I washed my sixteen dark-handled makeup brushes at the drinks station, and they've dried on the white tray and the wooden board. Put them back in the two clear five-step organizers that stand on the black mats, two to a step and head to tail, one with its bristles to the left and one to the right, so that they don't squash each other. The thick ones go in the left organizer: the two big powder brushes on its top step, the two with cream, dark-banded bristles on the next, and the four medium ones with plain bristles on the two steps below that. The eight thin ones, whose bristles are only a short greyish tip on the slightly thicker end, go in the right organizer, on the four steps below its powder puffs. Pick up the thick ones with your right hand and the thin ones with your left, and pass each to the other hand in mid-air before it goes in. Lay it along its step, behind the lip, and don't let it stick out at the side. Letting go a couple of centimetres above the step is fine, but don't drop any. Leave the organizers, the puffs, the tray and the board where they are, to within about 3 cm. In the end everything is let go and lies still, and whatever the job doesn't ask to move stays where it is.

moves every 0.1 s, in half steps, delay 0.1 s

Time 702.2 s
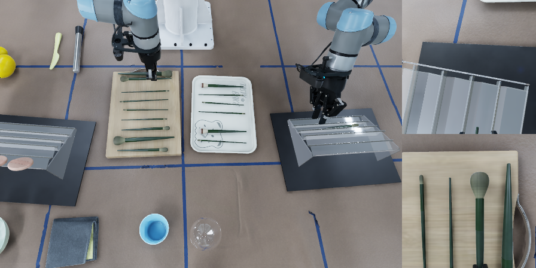C565 R470691389500600500494500600007 L606684349500588452469546583032

L282438491567440553500
L276406495571436554500
L274376501574436550500
L279350507576436548500
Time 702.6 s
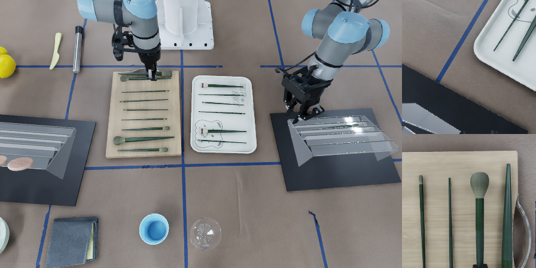C565 R470691389500600500494500600007 L581679348488596476442513581032

L333376508558452535500
L343362510557454531500
L355354513555458527500
L357344515555460525500
